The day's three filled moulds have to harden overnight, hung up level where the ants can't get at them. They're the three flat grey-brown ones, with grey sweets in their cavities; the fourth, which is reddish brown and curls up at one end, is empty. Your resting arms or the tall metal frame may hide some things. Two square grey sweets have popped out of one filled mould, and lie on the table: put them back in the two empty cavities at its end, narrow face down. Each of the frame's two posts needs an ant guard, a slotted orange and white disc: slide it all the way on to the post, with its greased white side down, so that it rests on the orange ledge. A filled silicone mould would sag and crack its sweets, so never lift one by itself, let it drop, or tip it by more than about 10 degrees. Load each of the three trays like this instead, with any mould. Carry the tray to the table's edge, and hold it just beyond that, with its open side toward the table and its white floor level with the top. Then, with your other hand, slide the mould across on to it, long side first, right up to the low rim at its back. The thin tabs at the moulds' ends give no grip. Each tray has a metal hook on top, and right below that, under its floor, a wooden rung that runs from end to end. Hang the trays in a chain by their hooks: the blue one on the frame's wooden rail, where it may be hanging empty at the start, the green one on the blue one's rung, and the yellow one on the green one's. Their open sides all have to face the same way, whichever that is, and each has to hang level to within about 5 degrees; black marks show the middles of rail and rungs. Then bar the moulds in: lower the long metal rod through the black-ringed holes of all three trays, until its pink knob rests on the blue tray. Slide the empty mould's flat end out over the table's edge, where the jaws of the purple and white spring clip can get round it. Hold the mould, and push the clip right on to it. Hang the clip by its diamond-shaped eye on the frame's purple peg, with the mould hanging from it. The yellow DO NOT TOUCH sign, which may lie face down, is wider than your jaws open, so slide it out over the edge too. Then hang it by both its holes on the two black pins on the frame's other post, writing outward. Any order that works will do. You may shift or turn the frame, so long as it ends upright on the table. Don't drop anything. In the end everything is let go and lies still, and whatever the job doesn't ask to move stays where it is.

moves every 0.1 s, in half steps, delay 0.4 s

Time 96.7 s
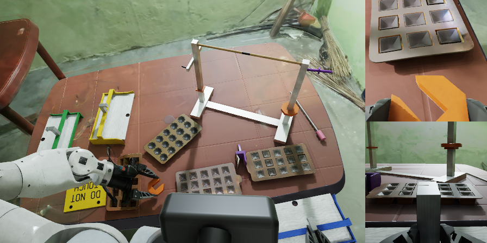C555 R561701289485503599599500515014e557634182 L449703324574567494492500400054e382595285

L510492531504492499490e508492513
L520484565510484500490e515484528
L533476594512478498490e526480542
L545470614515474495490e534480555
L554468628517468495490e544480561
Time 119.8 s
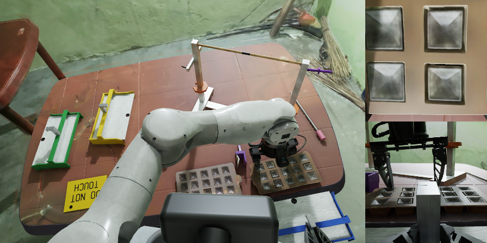C555 R561702292485503599599500515014e554636183 L547710346506600501401506486082e472620322

R503498508
R501498508
R500498510
R502498510
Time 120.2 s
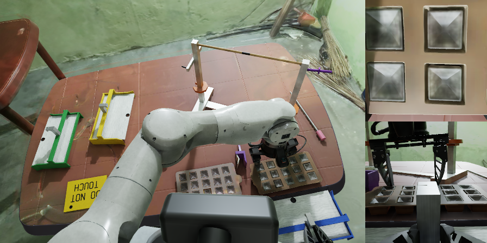C555 R561702292484504599599500516014e552637183 L547710346506600501401506486082e472620322

R501498508e482510503
R501498504e482508503
R503498504
hold
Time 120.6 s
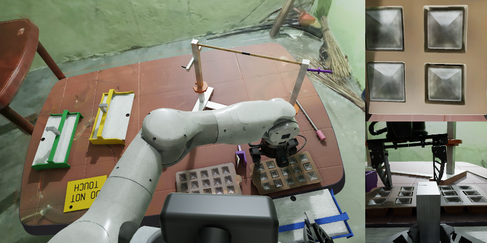C555 R561702294485504599599500515014e550638184 L547710346506600501401506486082e472620322

hold
hold
hold
L502500487498500498500
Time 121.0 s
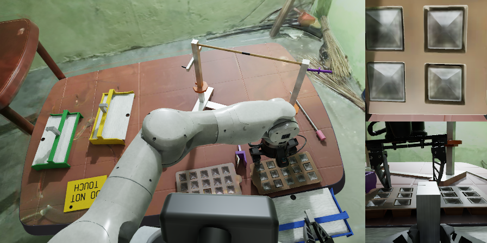C555 R561702295485504599599500515014e549639184 L547710346506600501401506486082e472620322

L504500475496500499500
L503500471494500499500
L501500473
L502500475496500501500
L503502471494502499500
L503500471494502499500
L503500473
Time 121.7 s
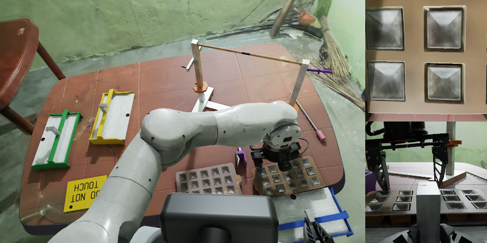C555 R561702295485504599599500515014e549639184 L548710341507600498401506486082e471620322

L502500475496500501500
L501502473494500499500
L503502471494500499500
L503500473494500499500
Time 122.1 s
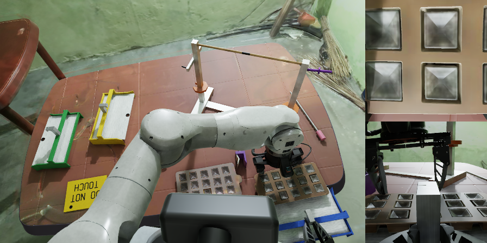C555 R561702295485504599599500515014e549639184 L549710336507600494401506487082e471621322

L503500473
L501500473494500499500
L501502471494500499500
L502502475496500499500
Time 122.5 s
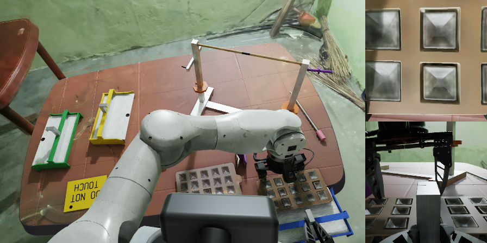C555 R561702295485504599599500515014e549639184 L550710331507599491401506487082e471621322

L503500473494500499500
L503500473
L501500473496498501500
L503500471494500499500
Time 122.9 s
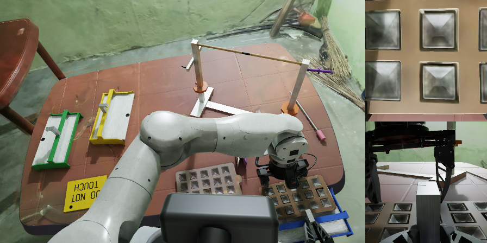C555 R561702295485504599599500515014e549639184 L551710324508599486401506487082e470622322

L502500479
L502502479496500499500
L504502475496500499500
L503500473494500499500
